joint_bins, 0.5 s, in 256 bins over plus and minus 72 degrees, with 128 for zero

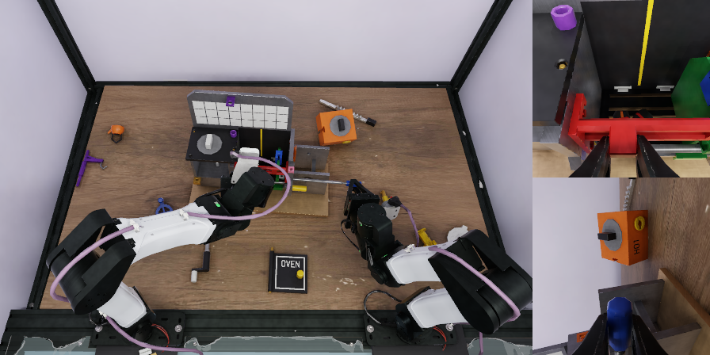R joints 31 80 9 54 26 100, 318 -197 108, 96 7 -27, -27 1 -96, 14. L joints -51 89 49 -1 -37 -28, 332 64 142, 85 -8 -51, -9 -100 1, 16. Camera -178 25 979, 51 -1 -86, 0 -100 1

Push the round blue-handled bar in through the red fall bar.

132 131 130 128 130 129 25 128 128 128 128 128 128 0
